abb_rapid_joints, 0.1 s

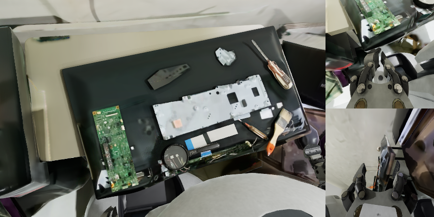R joints -115 -78 138 -55 44 -47 76, 143 -501 50, 100 5 -1, 0 -7 -100, 81. L joints 154 -85 -86 -99 103 -5 35, 46 182 25, 81 -29 -51, -34 -94 0, 0. Camera 177 179 911, 16 -20 -97, -14 -97 18
T_ROB_R: MoveAbsJ [-115.1,-78.2,137.5,-54.6,44.4,-47.4,76.3], vmax, fine, tool0;
T_ROB_R: g_MoveTo 80.6;
T_ROB_L: MoveAbsJ [154.0,-85.2,-85.9,-99.1,103.5,-5.0,34.8], vmax, fine, tool0;
T_ROB_L: g_MoveTo 0.0;

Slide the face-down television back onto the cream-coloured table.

T_ROB_R: MoveAbsJ [-112.5,-77.1,136.9,-50.4,44.5,-49.0,77.2], vmax, fine, tool0;
T_ROB_R: g_MoveTo 80.3;
T_ROB_L: MoveAbsJ [152.3,-85.4,-85.7,-97.1,103.6,-4.7,35.4], vmax, fine, tool0;
